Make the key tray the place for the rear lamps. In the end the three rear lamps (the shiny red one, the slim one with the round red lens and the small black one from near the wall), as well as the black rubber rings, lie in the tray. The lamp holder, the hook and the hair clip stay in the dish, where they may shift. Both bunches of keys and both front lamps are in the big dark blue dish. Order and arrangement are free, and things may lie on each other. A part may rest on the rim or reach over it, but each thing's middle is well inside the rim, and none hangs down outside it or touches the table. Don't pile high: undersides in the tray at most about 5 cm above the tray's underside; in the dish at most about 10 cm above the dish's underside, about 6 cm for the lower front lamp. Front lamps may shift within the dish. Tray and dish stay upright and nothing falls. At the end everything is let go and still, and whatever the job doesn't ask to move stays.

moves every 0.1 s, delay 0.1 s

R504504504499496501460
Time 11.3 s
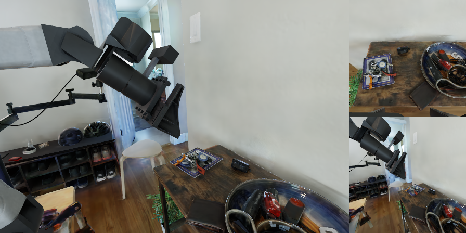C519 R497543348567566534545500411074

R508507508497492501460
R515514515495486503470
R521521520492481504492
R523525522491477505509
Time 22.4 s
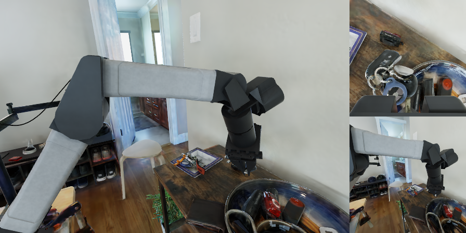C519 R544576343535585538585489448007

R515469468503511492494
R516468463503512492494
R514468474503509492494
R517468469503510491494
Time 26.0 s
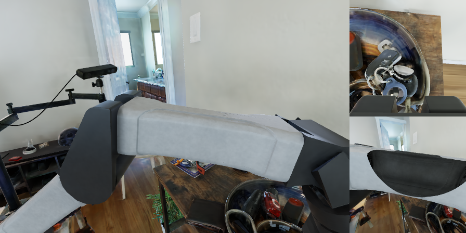C519 R560590295547586518549491413007

R502498501
R501495501
R501494501
R501494501
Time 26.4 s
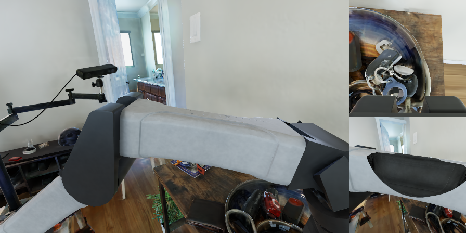C519 R560591295547586518548492413007

R501494501
R501495501
R500496500
R500497500
R500497500
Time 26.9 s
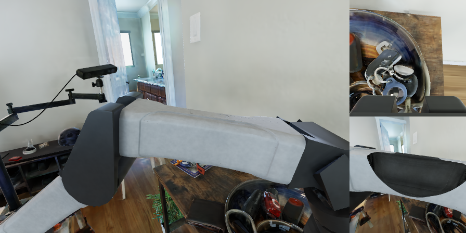C519 R561590295548586519549492413007

R500497500
R500497500
R499498500
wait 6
R499499500499500500520
R499499500500500500520
R499499500500500500519
hold
hold
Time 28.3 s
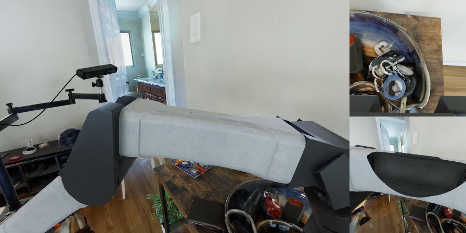C519 R561590295548586519549492413027

hold
hold
R499488499499500499500
R500475499499500497500
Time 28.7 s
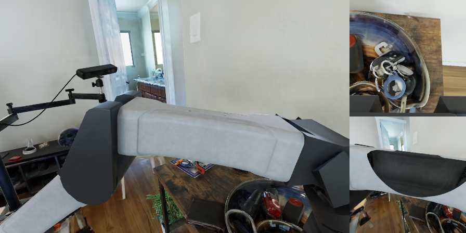C519 R561589295548585519549492413026

R498457502498499495500
R497442505498498493500
R491448517496492492506
R484461528495487493506
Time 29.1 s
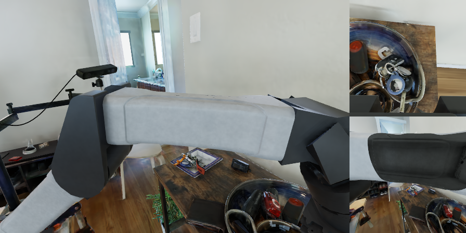C519 R561579295552583518548489413028

R481482533494485497500
R483499539494482499500
R485510539494480499500
R485513533494482500500
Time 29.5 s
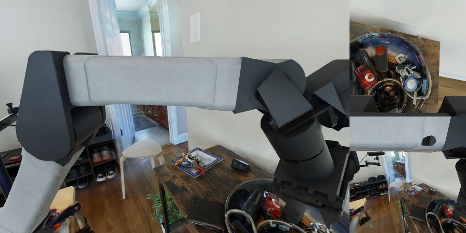C519 R554569305554581522559482421032

R485508534494481498500
R488500536494481495500
R489498534494482495500
R488498537494481495500
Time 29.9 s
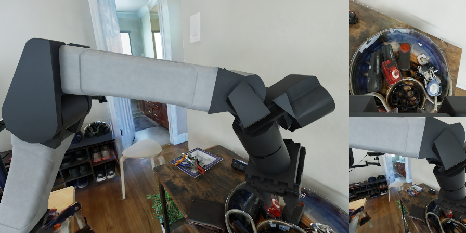C519 R546573315549583527572479434032

R487500538494480496500
R486504533494482497500
R484505535494481497500
R483505536494481497500
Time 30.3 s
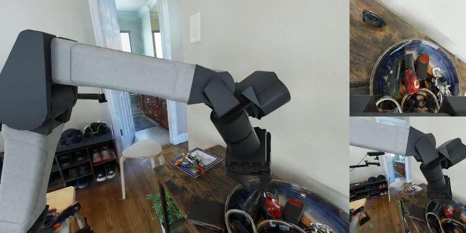C519 R541572325547583531581474447032

R485504533494482498500
R485503535494482497500
R484503536493481497500
R483505532493483498500
